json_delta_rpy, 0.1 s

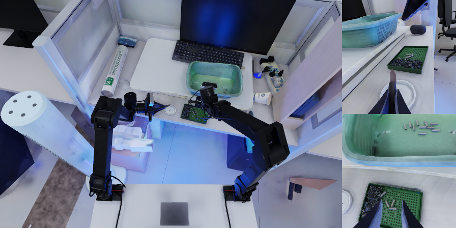R 422 -149 66, 69 3 -73, -9 -99 -13, 25. L 435 56 -9, 14 -98 -9, -99 -14 -7, 11. Camera -134 29 873, 51 -2 -86, 0 -100 2

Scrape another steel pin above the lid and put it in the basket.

{"right": {"position": {"x": -3.9, "y": 3.0, "z": -12.1}, "rotation": {"roll": -0.6, "pitch": 0.9, "yaw": 0.4}, "grip": 0.28}, "left": {"grip": 0.00}}
